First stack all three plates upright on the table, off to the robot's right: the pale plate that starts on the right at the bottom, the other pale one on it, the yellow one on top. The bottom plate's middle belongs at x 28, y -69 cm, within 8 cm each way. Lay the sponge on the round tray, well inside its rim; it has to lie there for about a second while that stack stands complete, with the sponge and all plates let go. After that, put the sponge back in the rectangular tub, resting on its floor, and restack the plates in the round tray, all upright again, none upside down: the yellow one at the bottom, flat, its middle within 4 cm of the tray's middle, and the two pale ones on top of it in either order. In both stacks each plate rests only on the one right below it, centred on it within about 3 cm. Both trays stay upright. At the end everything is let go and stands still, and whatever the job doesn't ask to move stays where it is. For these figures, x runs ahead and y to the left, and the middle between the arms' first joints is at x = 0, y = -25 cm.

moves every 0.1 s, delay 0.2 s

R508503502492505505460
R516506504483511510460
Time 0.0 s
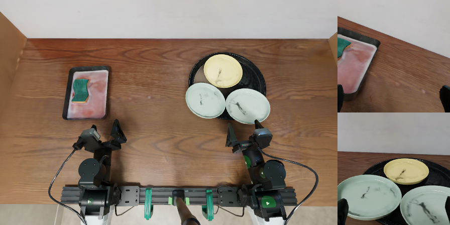C571 R565658294489515598599495512092 L444659293492510599595469510092

R522504506478515515472
R525493507480519517490
R526491508481520518495
R526493508480520518500
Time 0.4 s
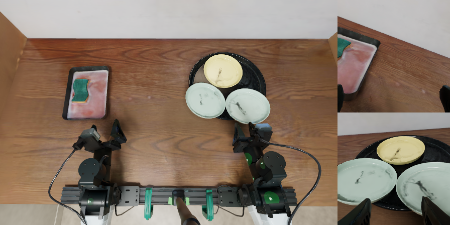C571 R569664294495537593600505503046 L444659293492510599595469510092

R526492509480520517500
R524492510481520517500
R523492511482519517500
R522493511482519517500
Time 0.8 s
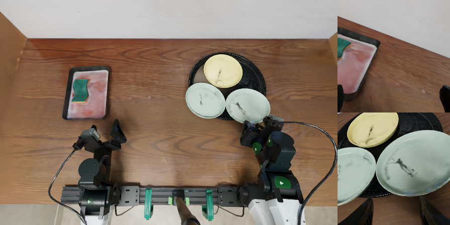C571 R578666295507566574595519474044 L444659293492510599595469510092

R521494512482518517500
R520493513482518517500
R521494514482518517500
R521495515482518516500
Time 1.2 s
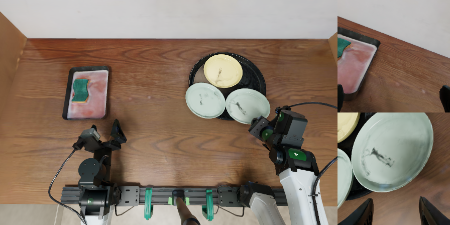C571 R585669295508587549583522448044 L444659293492510599595469510092

R521494516482518516500
R521496515482518516500
R521497516483517515500
R520498516483517514500
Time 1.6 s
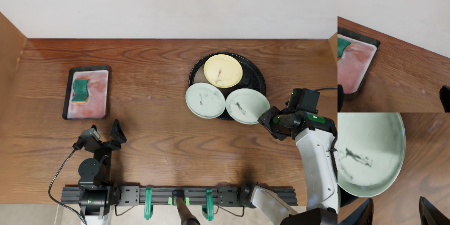C571 R591670297498598520566516427044 L444659293492510599595469510092

R513496514491511509500
R507495512499506504500
R502493509503503501500
R502493507503502500500
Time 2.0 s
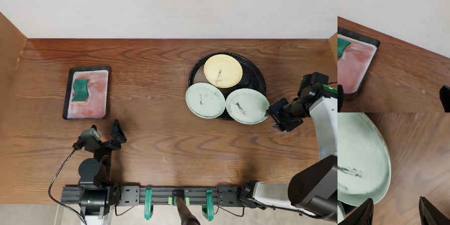C571 R596671299489599504555510417044 L444659293492510599595469510092

R502493506
R502493506
R501494505
R501497503
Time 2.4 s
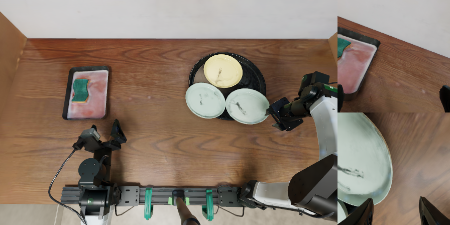C571 R596670300489599506554511416044 L444659293492510599595469510092

R500499501
R500499501
R501499501
R500510501
R500522501
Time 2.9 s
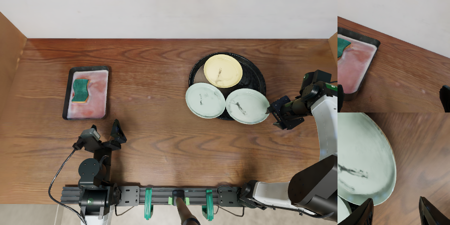C571 R596669301489599507553512416044 L444659293492510599595469510092

R499532501499500499500
R496541495496500500500
R495538494495500500500
R495533493495500500500
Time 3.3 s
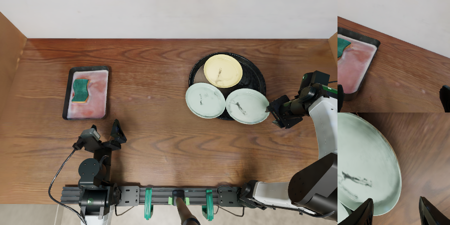C571 R597673304491599511553514416044 L444659293492510599595469510092

R494528495496499500500
R493526496496499500500
R493521494496499501500
R494516493496499501500
